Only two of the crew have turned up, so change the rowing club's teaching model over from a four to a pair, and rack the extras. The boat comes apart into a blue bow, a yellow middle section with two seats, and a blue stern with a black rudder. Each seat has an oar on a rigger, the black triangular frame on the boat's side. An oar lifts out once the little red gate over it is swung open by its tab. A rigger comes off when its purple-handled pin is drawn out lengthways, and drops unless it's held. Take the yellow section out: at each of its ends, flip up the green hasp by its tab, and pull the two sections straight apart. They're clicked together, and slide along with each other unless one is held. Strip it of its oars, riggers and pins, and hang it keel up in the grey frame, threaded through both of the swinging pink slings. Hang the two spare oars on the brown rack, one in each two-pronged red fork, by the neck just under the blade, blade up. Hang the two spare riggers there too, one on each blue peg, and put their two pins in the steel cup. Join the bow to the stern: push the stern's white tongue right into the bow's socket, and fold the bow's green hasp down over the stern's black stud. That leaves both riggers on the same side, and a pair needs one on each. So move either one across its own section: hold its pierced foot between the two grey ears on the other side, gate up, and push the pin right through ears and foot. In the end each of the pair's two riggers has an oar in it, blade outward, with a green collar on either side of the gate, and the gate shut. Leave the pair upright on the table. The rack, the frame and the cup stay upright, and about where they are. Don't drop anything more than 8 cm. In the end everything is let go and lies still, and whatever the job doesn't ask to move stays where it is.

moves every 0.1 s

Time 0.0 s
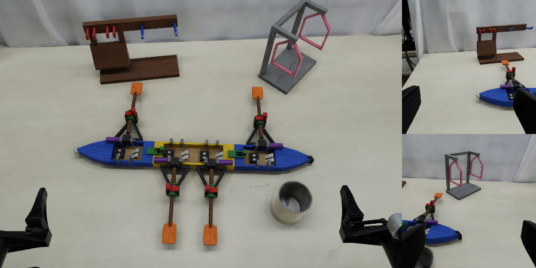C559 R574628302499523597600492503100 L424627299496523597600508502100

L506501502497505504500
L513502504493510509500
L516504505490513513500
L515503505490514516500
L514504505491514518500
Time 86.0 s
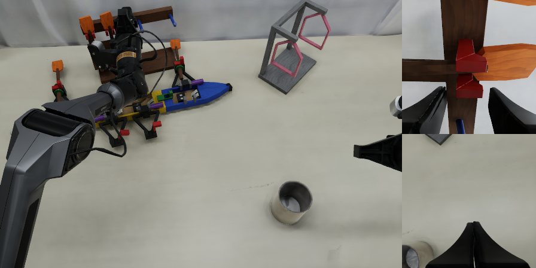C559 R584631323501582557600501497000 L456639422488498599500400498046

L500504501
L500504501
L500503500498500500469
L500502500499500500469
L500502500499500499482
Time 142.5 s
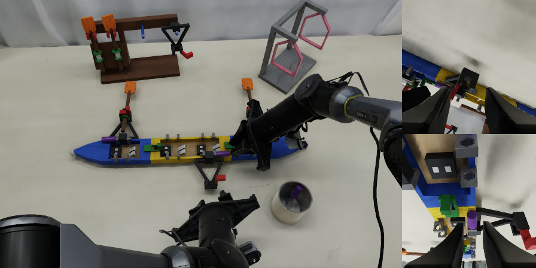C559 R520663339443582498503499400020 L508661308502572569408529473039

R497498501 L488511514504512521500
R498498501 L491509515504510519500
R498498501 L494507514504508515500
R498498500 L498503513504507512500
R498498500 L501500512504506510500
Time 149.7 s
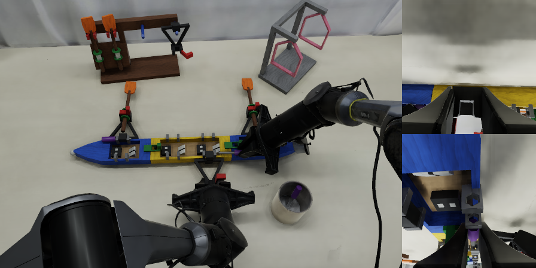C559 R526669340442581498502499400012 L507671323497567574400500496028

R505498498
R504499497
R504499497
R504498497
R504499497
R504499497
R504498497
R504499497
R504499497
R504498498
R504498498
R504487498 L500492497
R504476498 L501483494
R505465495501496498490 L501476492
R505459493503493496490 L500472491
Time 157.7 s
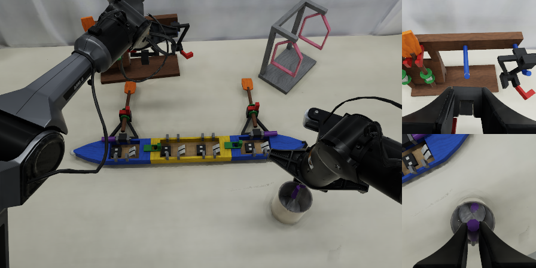C559 R551643312509597522593500462012 L469633395495573568600500507028

L502495502
L501496501
L501497501
L500497501
L501496501
L501496501
L500497501
L501496501
L501497501
L501496501
L500496501
R500509501 L499496506
R499517501 L499496512501500501490
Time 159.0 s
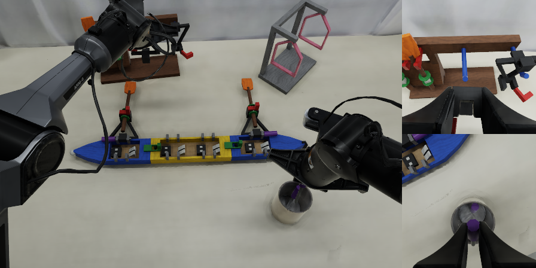C559 R551643312509597522593500463012 L469632396496572569600500507028

R500525500 L497496518
R499530500 L496499519
R499532499 L495502519
R499531499 L495503519
R499530499 L496506515
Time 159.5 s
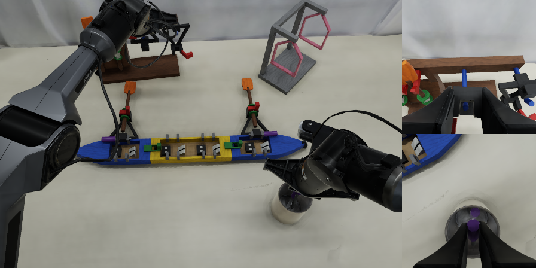C559 R551653312510597522593499462012 L468631404495571570600501507028

R498527499 L498508510
R498521499 L499508505
R499514499 L500509503
R499509499 L500508502
R500507498 L500508502
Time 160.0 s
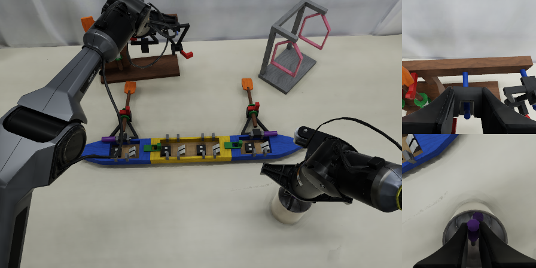C559 R551658313510597523593500462012 L467635406494572569600501507028

R500507497 L500506502
R500507497 L500507502
R500507497 L499509502
R500507497 L499510503
R500507497 L499509503
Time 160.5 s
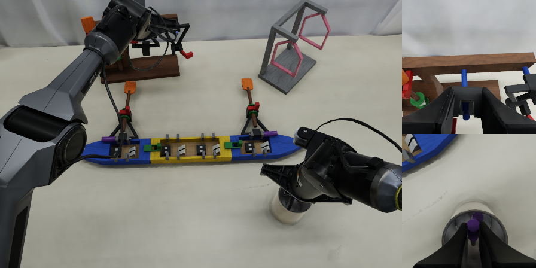C559 R551658313510597522593499462012 L468638407495572569600501507028

R500505498 L499505502
R500503499 L499503502
L499502501
L499502501
L499502501
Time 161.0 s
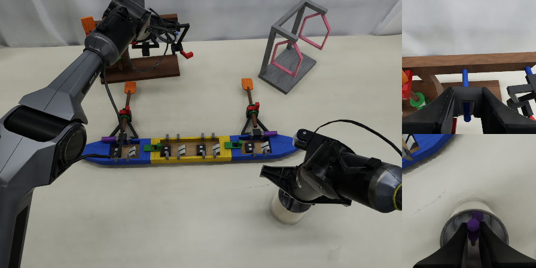C559 R551659312510597522593499462012 L467638407495572569600501507028

hold
hold
hold
hold
hold
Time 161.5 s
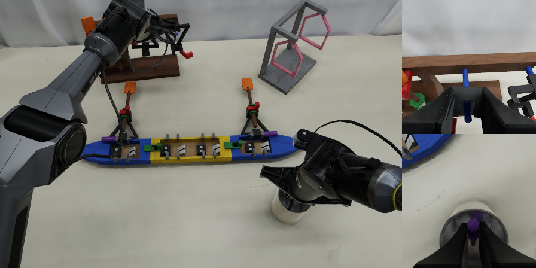C559 R551659312510597522593499462012 L467639407495572569600501507028

L500500501500500500514
L500500501500500500510
R500500500500501500514 L501492494500500500506
R500500500500501500509 L502483487
R500488500500500501505 L503477480
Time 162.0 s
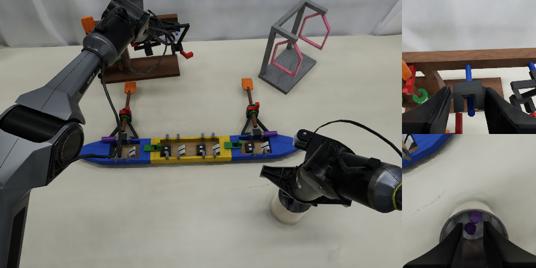C559 R551660312510597522592499462021 L466639406494573568600501507037

R500477500 L503472477
R494470509501498502500 L509478469498501499500
R489468518501496504500 L512487462494502497500
R490476517501496504500 L511494468494502498500
R487487523499493504481 L511505466491501497462
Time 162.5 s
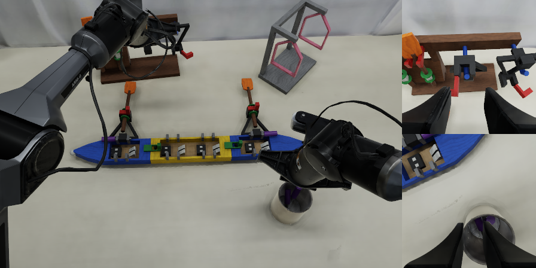C559 R547651317505597524594504467013 L469631393496576565600500506030

R483497528497491504481 L512513463489501498462
R480501533496490504494 L512517460487501498478
R478506534496488504500 L513520459487501498500
R478511535495488504500 L513521459487501498500
R479513534495487504500 L512521459487500498500
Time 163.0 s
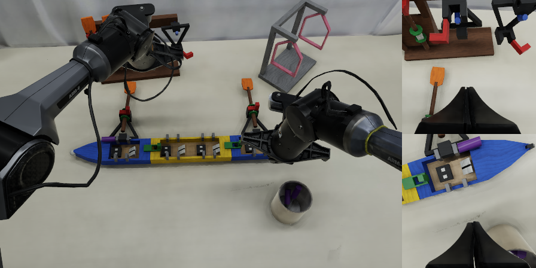C559 R539654330498599517598505481000 L473639379498585553600499504000

R479513533497487505500 L512521459486500498500
R479513533498487506500 L512522459486500498500
R480512532499488506500 L512522460487500498500
R483508529501490505500 L512522460487501499500
R485504524502492505500 L512523459486501499500
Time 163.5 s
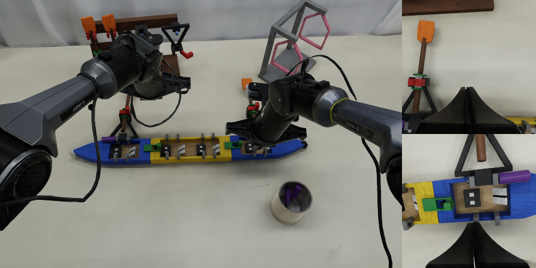C559 R532662341491599512600510498000 L477649364500593538600499504000

R487501521502493505500 L512522460486500499500
R491498516502496504500 L511521462487500500500
R495496511502498503500 L509519466488500500500
R497495507 L508516470490500500500
R498494505 L507513474491500500500
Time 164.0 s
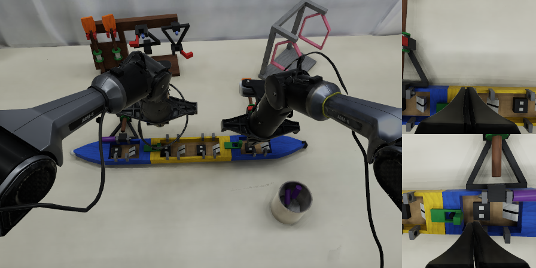C559 R530663344488599511599512503000 L480657352500597524600499503000

R498494505 L506511478492500500500
R498494505 L504506484494500500500
R498494505 L503506486495500501500
R498494505 L503506486495500501500
R498495505 L503507485494500501500
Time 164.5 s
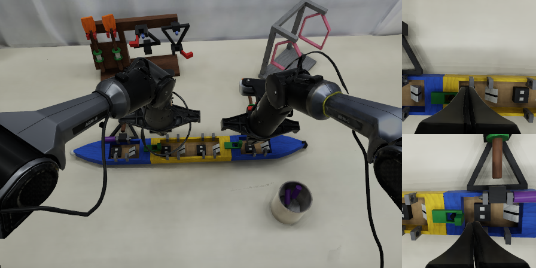C559 R530663345487598512599513503000 L481659348500598520600499503000

R499496504 L503507485494500501500
R499497502 L503508485494500501500
R500498502 L502508484494500501500
R500498501 L502507486495500501500
R499498501 L501505489495500500500
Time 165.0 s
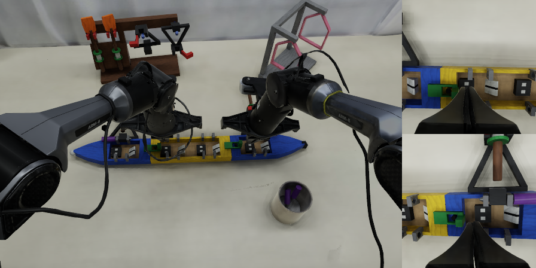C559 R530662345487598512599513503000 L482661345500599517600500503000

R499498501 L501504491496500500500
R499498501 L501503492497500500500
R499498501 L500503493497500501500
R499498501 L500502494497500501500
R499498501 L501502494
R500498501 L501502494
L501502495
L501501494
L501501494
L501501495
L501501495
L501501495
L502501495
L502501495
L501501495
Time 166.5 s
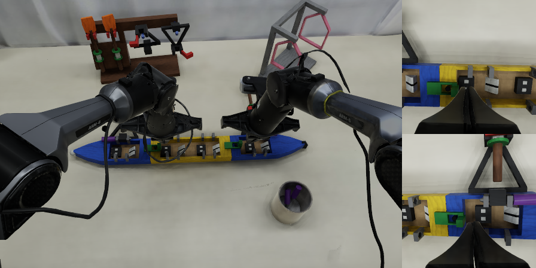C559 R530662345486598513599513503000 L482662344500599516600500503000

L501501495
L501501497
L501500498499500500500
hold
L501500498
L501500498
L501500497
L501500497
L501500497
L501500497
L501500496
L501501495498500500500
L501501495
L501500495
L501500495
L501501495
L501501495
L501501495
L501501495
L501500495
L500500496
L500500498
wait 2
R500508500 L500507498
R500515500 L500515498
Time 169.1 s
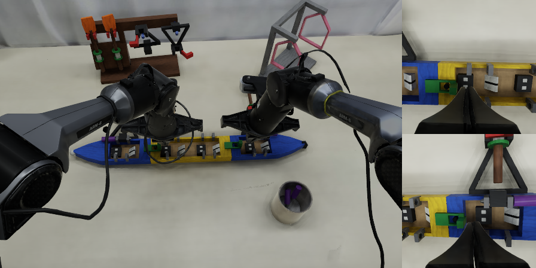C559 R529662346486598513599514503000 L482662343500599515600500503000

R500521499 L501520498
R502527496 L502522500
R502522495 L502515501
R502515495 L502508502
R499509495 L499502502
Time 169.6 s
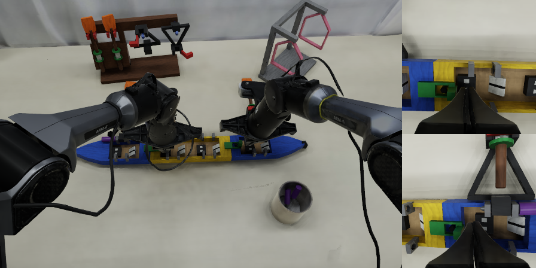C559 R529667347485598515599514503000 L482668342499599514600501503000

R495508495 L497500502
R493507494 L494500502
R492506495 L493498503
R491502496 L492494503
R490498496 L491491504
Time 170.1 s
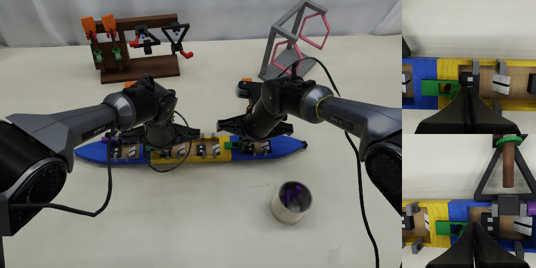C559 R527666347485598515599515502000 L481668341499599514600500503000

R491497495 L489490503
R489496495 L488490503
R488495494 L487490502
R487495494 L487491502
R487495494 L487491501
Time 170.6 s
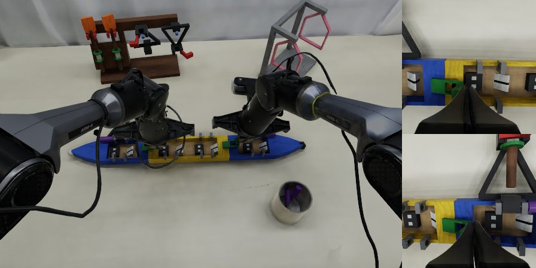C559 R525664347486598514599514502000 L478664342501599515600499503000

R486494494 L486491501
R487492494 L486490500
R487491493 L486489500
R493486494 L491483500
R499481494 L496478500
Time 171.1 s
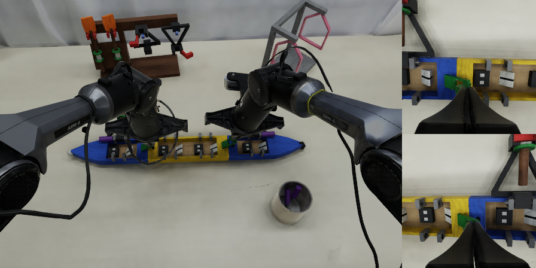C559 R521659346485598514599515502000 L475660342500599514600500503000

R502486495 L499482501
R502492496 L500487502
R501499496 L500493502
R501501496 L500495503
R501501496 L500495503
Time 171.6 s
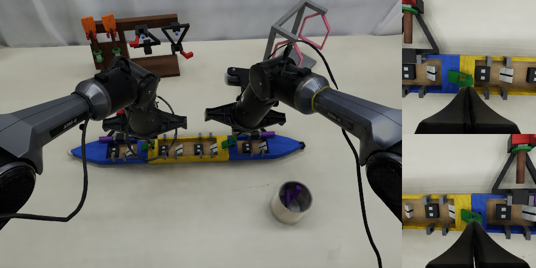C559 R521656346485598514599515502000 L474657341499599514600500504000

R501501496 L500495503
R501501496 L500495504
R501501496 L500495504
R501501496 L500496503
R501501496 L501495503
R501501497 L501495503
R501501498 L500496503
L500496503
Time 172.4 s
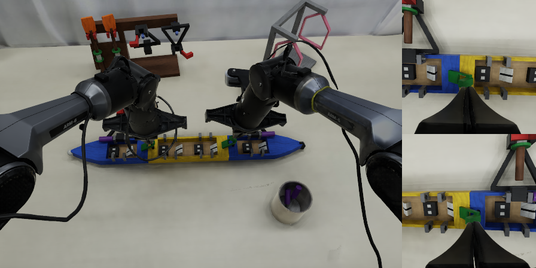C559 R521656345486598513599514502000 L474657341499599514600500504000

L500495503
L500493503501493497500
R500501500 L499492503501486495500
R497495499502492500500 L499490503500479493500
R493489499504484500500 L497490503500477492500
R489487499505477500500 L496491503500476492500
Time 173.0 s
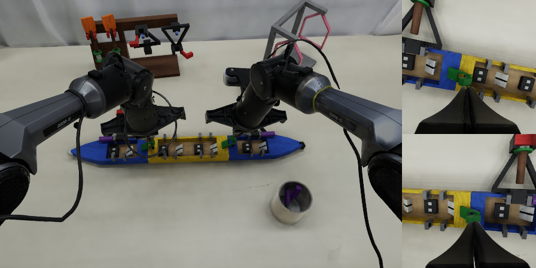C559 R521655345485598514598513512000 L474655342503599514597494524000

R485487499506475500500 L495492503500476492500
R482491498505474500500 L494495502498476492500
R480494498505474500500 L494498502498476492500
R480497498504474499540 L495501503497476493540
R480500498504475499540 L495503503497476494540
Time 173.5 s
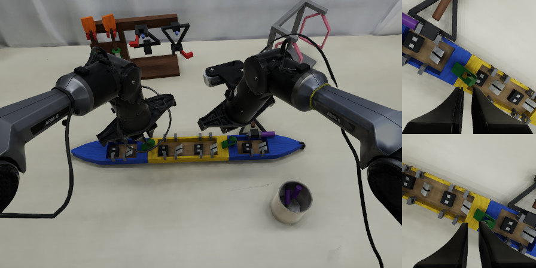C559 R515650346480597516588510546021 L472654342507599512583488555021

R480505497503475499540 L496503503497476494540
R480508497502475498540 L496505503497475494539
R480510497502474498526 L496507503496475494526
R481511497502474498510 L496507503496476494510
R481512498502474499500 L496508503495476494500
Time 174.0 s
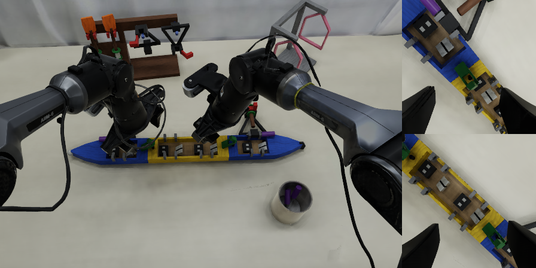C559 R508652345478597513569506572070 L471655342510599510561486578070

R482513498502474499500 L496508502495476495500
R482514497502474499500 L496509502495476495500
R482515497502475499500 L496509502495476495500
R483516497501475499500 L496509503495475495500
R484517497501475499500 L497508503494475495500
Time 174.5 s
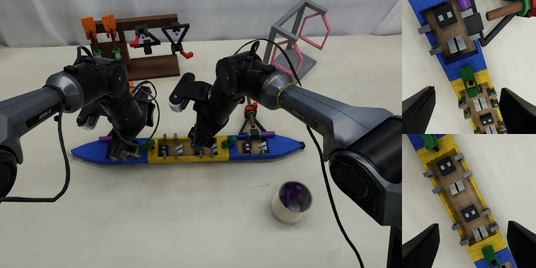C559 R502656345475597508537501593070 L470658343514599506528490595070

R486519497501474499500 L496510503494476495500
R487520496501474499500 L495511502494476496500
R488521496501474499500 L492515502494480498500
R490521496501475499500 L490520502493483499500
R493516497500483500500 L492516503495490500500
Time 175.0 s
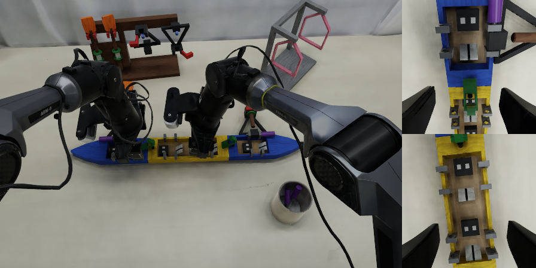C559 R498663345475597503503498600070 L467663343516599502501498600070

R495510497499491500500 L495510502497495500500
R496505497499497501500 L498504502
R497503497 L499501503
R497504497 L499501503
R497504497 L499501504
R498504496 L499501504
R498504496 L499500504
R498504496 L499500504
R498504496 L499500504
R498504496 L499500504
R498504496 L499500504
R498504496 L499500504
R498504496 L499500504
R498504496 L499500504
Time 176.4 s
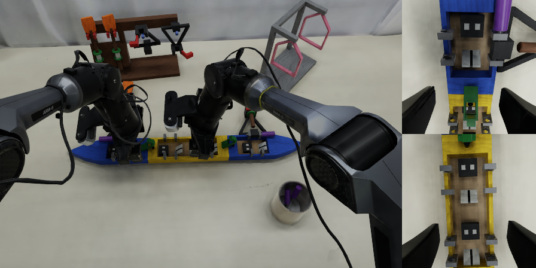C559 R497664345474597502498498600070 L467665343516599500498500600070

R498504497 L499500504
R499504498 L500500503
R500503498
R500504499
R500504499
R500503499
R500503499
R501503499
R500503499
R500503499
R501503499
R501503499
R498511499 L502508500
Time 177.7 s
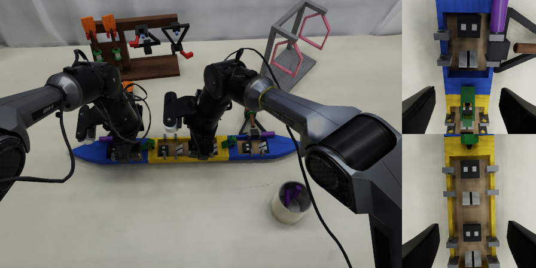C559 R497664344474597501498499600070 L467665344516599501498500600070

R496518500 L503515500
R495521500 L503518500
R496518501 L502515498499500500500
R496514502499500500500 L502514497
R496512502 L502512497
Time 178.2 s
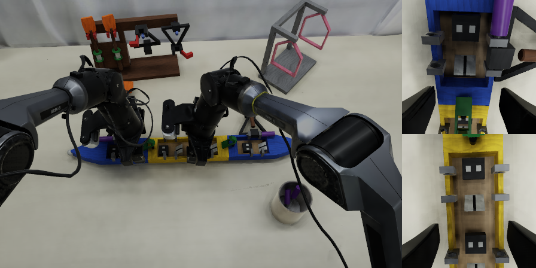C559 R496671344475597499498501600070 L467670345517599501496500600070

R496511503 L502512497
R495509503 L502511496
R495508504 L503511496499501500500
R494508505 L503511496
R495506505 L502509496
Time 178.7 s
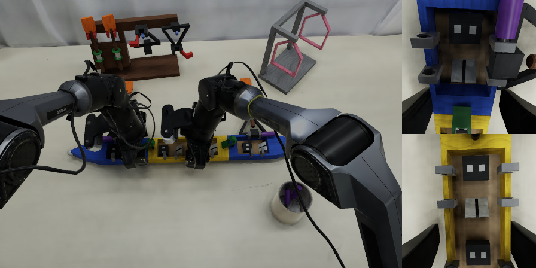C559 R495675343475597497497502600070 L468674345517599501495500600070

R496503504 L501506496
R496501504 L501504496
R497500505 L501503496
R497499505 L501503496
R497500504502500501476 L501502496499501500476
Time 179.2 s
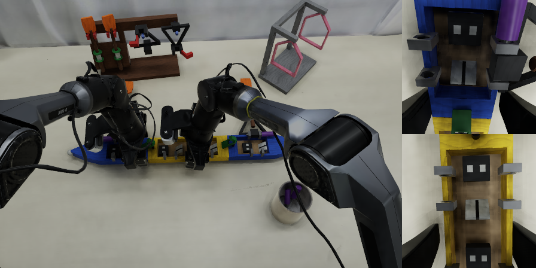C559 R495675343475597498498502600065 L468674344517599500495501600064

R497500504502500501476 L501502496499501500476
R497500503501500501487 L501501498500501500487
R498500502500500501489 L501501499500501500488
R498500502500500500489 L500501499500500500488
R498500502501500500489 L500501499500500500488
R497500502
R497500502
R498500502
R497500502
R497500502
R498500502
R498500502
R497500502
R497500501
R498500501
R498500502
R497500502
R497500502
R501500502 L498500500
R504500502 L495500500
R507500502 L493500500
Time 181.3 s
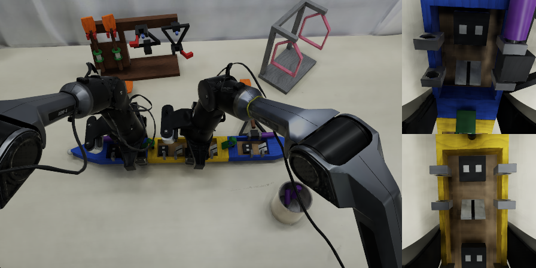C559 R495675344475597499497501600058 L468675344517599500496501600058

R509501502 L491500500
R510501501500500500490 L490500499
R512501501 L488499500
R512501501 L488499500
R511501502 L488500500
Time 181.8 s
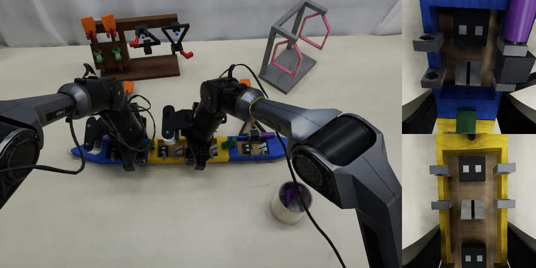C559 R495675344473596500497500600058 L468675344519598500497500600058

R511501502 L489500501
R511501502 L489500501
R509501502 L483500501
R507501501 L478500501
R507501501 L474500500
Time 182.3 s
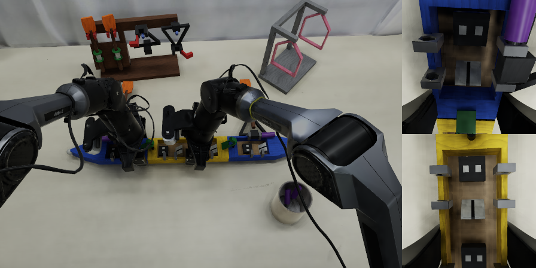C559 R495675344473596500497499600058 L467675344519598500497500600058

R507501501 L471500500
R506501501 L474500501
R506501501 L482500501
R505501501 L484500500
R505501501 L484500499
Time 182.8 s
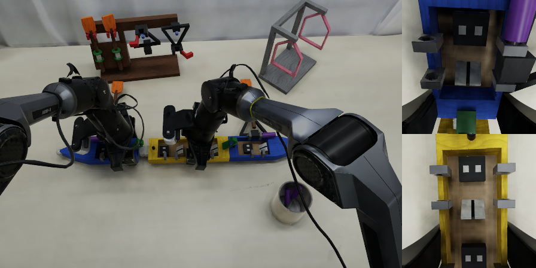C559 R495675344473596500497500600058 L461675344519598500496500600058

R505501500 L482500499
R505501500 L481500499
R504501500 L485500500
R503501500 L488500499
R503501500 L490500499
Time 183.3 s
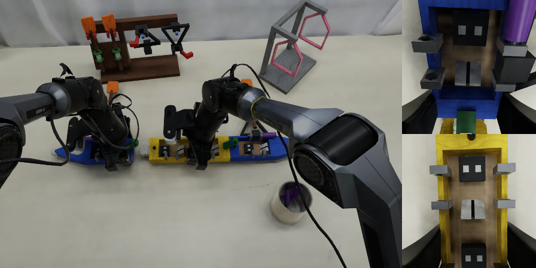C559 R496675344473596499498500600058 L459675344519598501496500600058

R503501500 L491500499
R503501500 L491500499
R503500500 L491500499
R502500500 L491500499
L491500499
L492500499
L494500499
